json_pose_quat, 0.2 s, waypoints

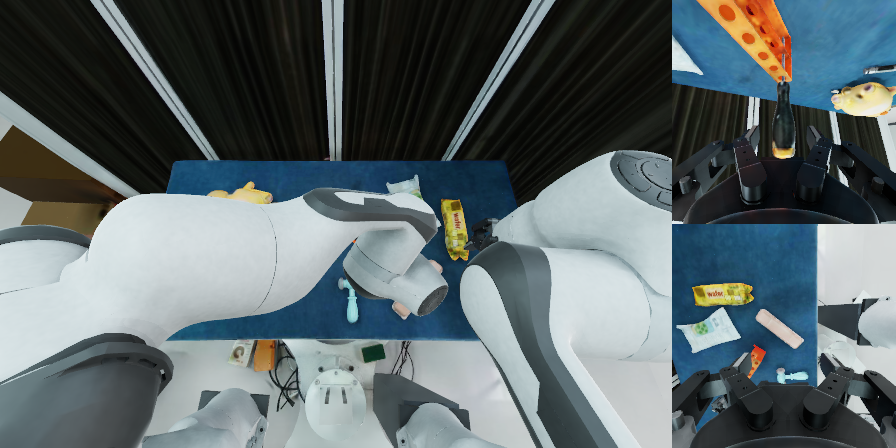R 333 -246 314, 1 0 -100, -100 1 -1, 85. L 508 -17 179, 73 42 -53, -49 87 1, 60. Camera 193 5 829, 39 2 -92, 6 -100 0
{"right": {"position": [0.333, -0.246, 0.314], "rotation": [0.004, -0.702, 0.712, -0.006], "gripper": 0.085}, "left": {"position": [0.508, -0.017, 0.179], "rotation": [0.467, -0.219, 0.847, 0.128], "gripper": 0.060}}

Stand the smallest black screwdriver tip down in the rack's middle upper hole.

{"left": {"position": [0.488, -0.024, 0.195], "rotation": [0.460, -0.221, 0.851, 0.125]}}
